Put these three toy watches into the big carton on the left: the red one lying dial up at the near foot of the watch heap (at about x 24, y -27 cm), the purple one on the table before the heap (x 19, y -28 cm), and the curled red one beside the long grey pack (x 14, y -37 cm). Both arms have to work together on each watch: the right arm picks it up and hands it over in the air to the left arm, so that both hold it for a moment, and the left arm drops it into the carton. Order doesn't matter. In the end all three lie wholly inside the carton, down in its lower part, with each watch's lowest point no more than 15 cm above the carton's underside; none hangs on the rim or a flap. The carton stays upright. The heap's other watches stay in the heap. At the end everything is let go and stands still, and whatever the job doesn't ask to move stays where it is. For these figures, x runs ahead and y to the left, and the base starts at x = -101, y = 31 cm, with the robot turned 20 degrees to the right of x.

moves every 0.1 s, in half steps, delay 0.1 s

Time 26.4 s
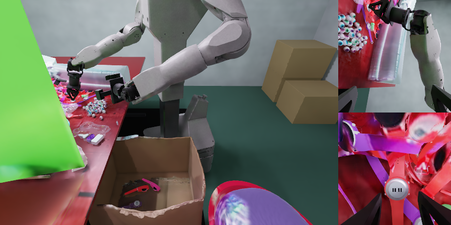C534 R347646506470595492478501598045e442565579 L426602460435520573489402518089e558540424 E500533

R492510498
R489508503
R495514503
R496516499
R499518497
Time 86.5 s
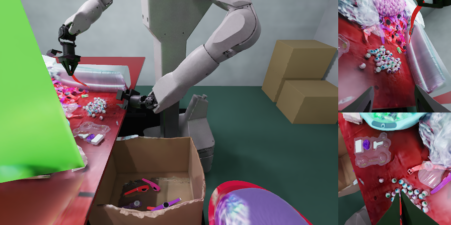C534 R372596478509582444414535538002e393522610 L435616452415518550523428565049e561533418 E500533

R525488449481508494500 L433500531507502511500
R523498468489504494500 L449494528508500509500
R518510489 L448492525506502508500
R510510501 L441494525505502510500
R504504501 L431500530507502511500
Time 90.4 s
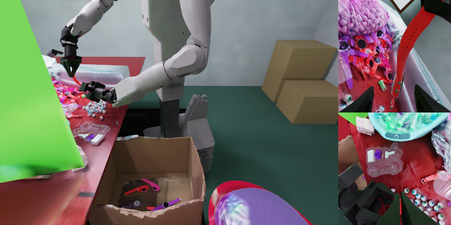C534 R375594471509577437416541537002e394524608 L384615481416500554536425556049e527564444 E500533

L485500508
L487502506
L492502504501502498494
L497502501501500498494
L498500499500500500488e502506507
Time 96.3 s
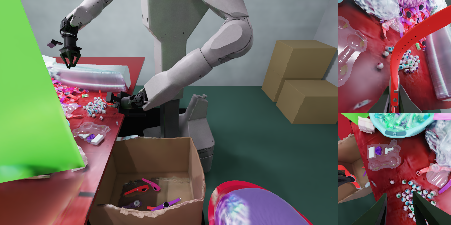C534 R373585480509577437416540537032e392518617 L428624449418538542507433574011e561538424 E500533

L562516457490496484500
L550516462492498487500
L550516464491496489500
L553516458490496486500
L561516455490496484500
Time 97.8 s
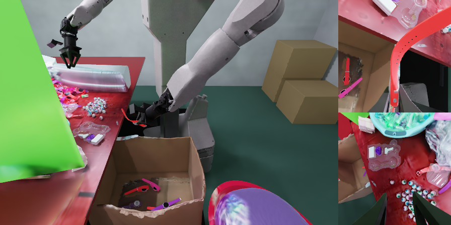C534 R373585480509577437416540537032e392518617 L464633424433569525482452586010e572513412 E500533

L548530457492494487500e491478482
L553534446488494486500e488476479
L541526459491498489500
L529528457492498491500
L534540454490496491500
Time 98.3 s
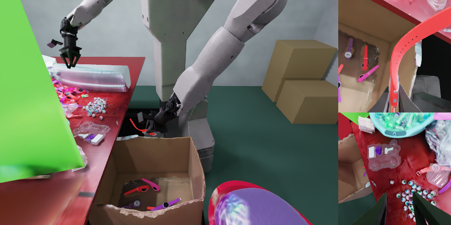C534 R373585480509577437416540537032e392518617 L475640414439577518475460588010e571509409 E500533

L543550451489496488500
L531536464492496491500e490508497
L522538465494496492500e487516500
L516546457494496494500
L513552441492496493500
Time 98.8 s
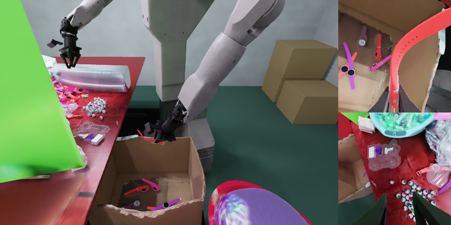C534 R373585480509577437416540537032e392518617 L484651406446583512470468590010e570513410 E500533

L510540461495496496500
L512546475497498495500
L510554468496498494500
L512568458494496494500
L502544469494496498500
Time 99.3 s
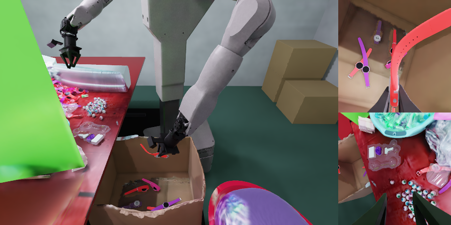C534 R373585480509577437416540537032e392518617 L489662398451586509468472591010e568521414 E500533

L501546471497496497500
L504556470497498497500
L511568453494496494500
L500546473497496497500
L497546476497496497500
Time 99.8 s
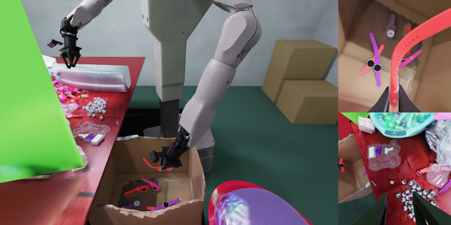C534 R373585480509577437416540537032e392518617 L492675391454589505465477591010e563533420 E500533

L503556472495498496500
L508564454493496496500
L500548473497496497500
L496540480
L497536482496498499500
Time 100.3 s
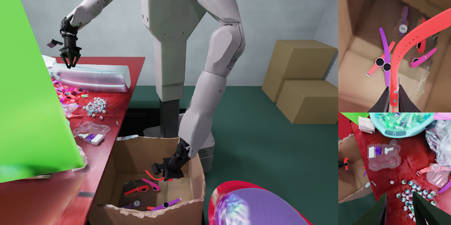C534 R373585480509577437416540537032e392518617 L495688385458591503463480591010e554544426 E500533

L502532473495496496500
L502528482
L501524485
L497520489
L499516491498500499500
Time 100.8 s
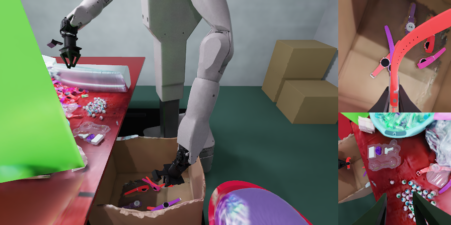C534 R373585480509577437416540537032e392518617 L496695381459591501462482591010e546551430 E500533

L499514489
L499514489496498499500
L500516487
L498512493
L497506497500500500535
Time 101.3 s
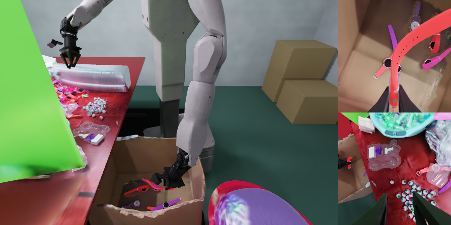C534 R373585480509577437416540537032e392518617 L497698379460592499461484591010e542554432 E500533

L499502497500500500535
L499500497500500500525
L499500496500500500506
hold
hold
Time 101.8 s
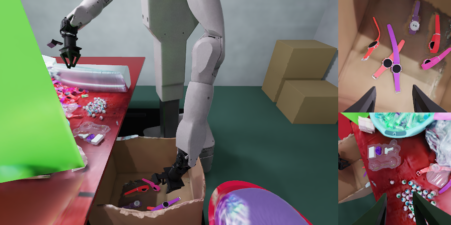C534 R373585480509577437416540537032e392518617 L496698380460592500461483591044e540554433 E500533

hold
hold
hold
hold
hold
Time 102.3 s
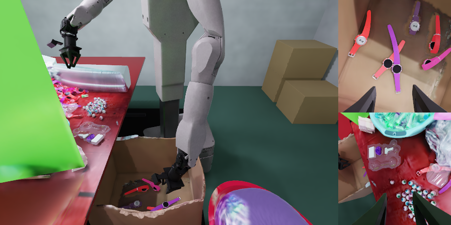C534 R373585480509577437416540537032e392518617 L496698380460592500461484591044e543552431 E500533

hold
L499478502
L498456506
L503432503
L520440498
L520434502
L511444506
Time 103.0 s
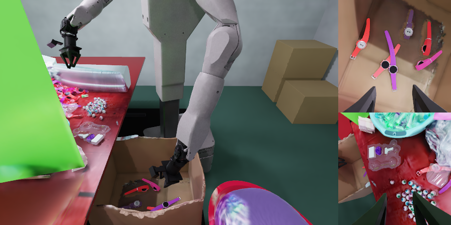C534 R373585480509577437416540537032e392518617 L494686380460591499461484591044e554543425 E500533

L499434515
L510448508
L507436511
L511448506e534450479
L508436509e535440476
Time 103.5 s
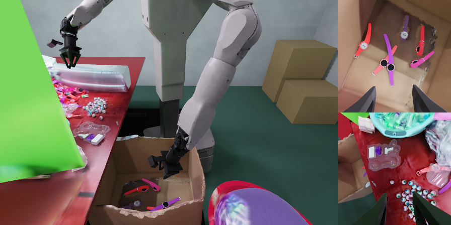C534 R373585480509577437416540537032e392518617 L493670382459591499461483591044e563529417 E500533

L510450508
L514444521
L511450512
L506424513
L506446506
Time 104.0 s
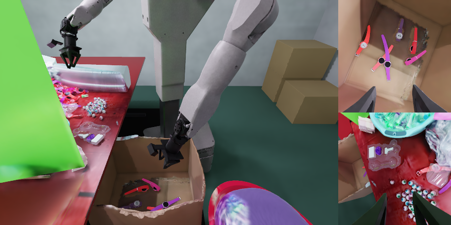C534 R373585480509577437416540537032e392518617 L493657383459591500461483591044e569515411 E500533

L502466507e500458479
L509494505
L510506508
L506506506
L505504504
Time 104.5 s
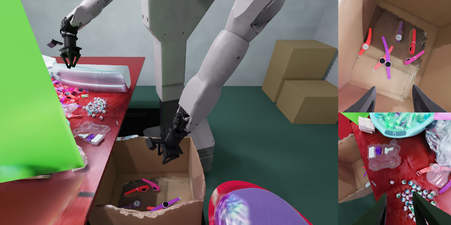C534 R373585480509577437416540537032e392518617 L493650383459591500462484591044e569508407 E500533

L503504503
L504504501
hold
hold
hold
hold
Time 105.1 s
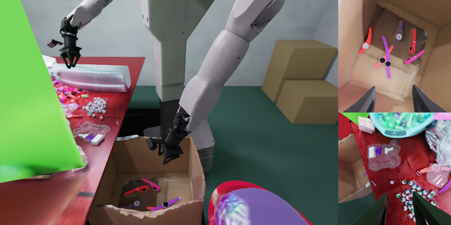C534 R373585480509577437416540537032e392518617 L493650383460592499462484591044e569508407 E500533

hold
hold
hold
hold
hold
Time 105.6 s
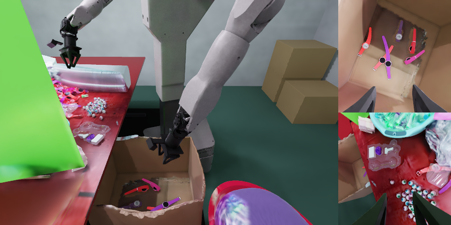C534 R373585480509577437416540537032e392518617 L493650383460592499462484591044e569508407 E500533

hold
hold
hold
hold
hold
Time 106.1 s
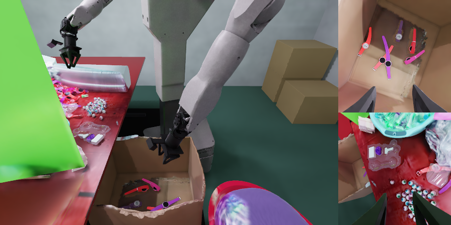C534 R373585480509577437416540537032e392518617 L493650383460592499462484591044e569508407 E500533

done
